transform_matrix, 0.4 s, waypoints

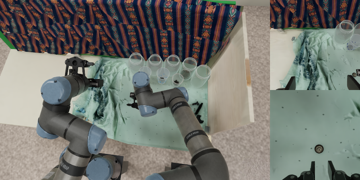R 401 61 113, 0 0 -100, 1 100 0, 25. L 373 287 423, 48 2 -88, 2 -100 -2, 87. Camera 69 0 1186, 34 10 -93, 12 -99 -6
right matrix: -1.000 0.006 0.001 0.401 0.006 1.000 0.002 0.061 -0.001 0.002 -1.000 0.113; gripper: 0.025
left matrix: 0.876 0.019 0.481 0.373 0.008 -1.000 0.024 0.287 0.482 -0.017 -0.876 0.423; gripper: 0.087

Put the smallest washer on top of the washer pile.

done
